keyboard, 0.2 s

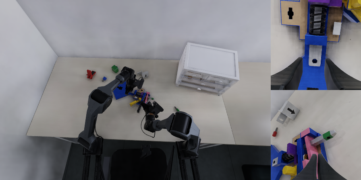R 90 922 368, 5 52 85, 66 62 -42, 0. L -37 922 485, 6 100 1, -35 3 -94, 29. Camera 992, -1 89 46, 100 1 0

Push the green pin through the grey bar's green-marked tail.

R> d10 r11 s7 k4 q7 L> a18 r18 s3 i1 q7 l1 x1
